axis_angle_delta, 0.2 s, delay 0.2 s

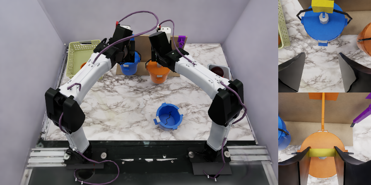R 466 -74 231, 85 -6 -53, -4 -100 6, 44. L 438 114 249, 76 -5 -65, -7 -100 -1, 66. Camera -109 44 852, 49 -1 -87, -1 -100 0

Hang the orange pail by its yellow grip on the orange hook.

right position: 1.8 0.0 1.5; rotation: 0.53 -0.84 -0.10 4.7; gripper: 0.0
left position: 0.0 0.0 0.0
